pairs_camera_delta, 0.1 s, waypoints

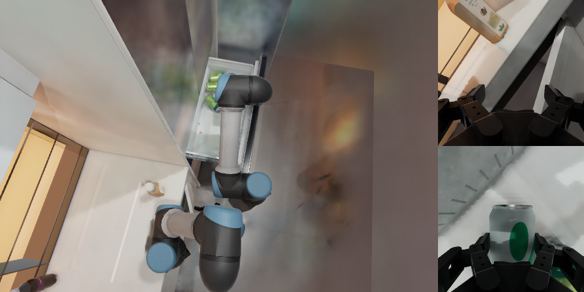R 72 -286 1663, 0 35 94, -81 55 -20, 60. L -151 350 1282, -87 -18 46, 49 -28 82, 85. Camera 2083, 0 -29 -96

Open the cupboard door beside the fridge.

R: position x=+6 y=+12 z=+0 rotation rx=+0.0 ry=+4.6 rz=+16.2 grip=-40 | L: position x=-2 y=+0 z=+7 rotation rx=+26.0 ry=+11.6 rz=-17.1
